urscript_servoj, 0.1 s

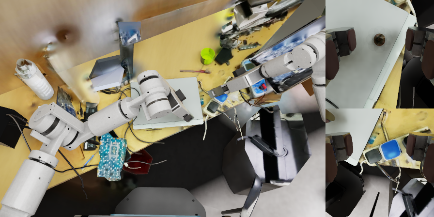R joints -25 57 56 -86 68 105 4, 597 -253 169, 24 29 -93, 51 -85 -14, 101. L joints 7 106 146 64 118 99 -13, 538 -97 79, 18 -29 -94, -86 -51 0, 96. Camera 73 -18 1241, 37 1 -93, 2 -100 0
servoj([-0.4425, 0.9876, 0.9783, -1.5072, 1.1880, 1.8358, 0.0655]) # right
rq_move(0) # right
servoj([0.1140, 1.8502, 2.5424, 1.1124, 2.0593, 1.7278, -0.2206]) # left
rq_move(15) # left

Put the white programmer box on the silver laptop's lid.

servoj([0.0946, 1.8543, 2.5298, 1.1068, 2.0501, 1.7441, -0.2242]) # left
rq_move(0) # left
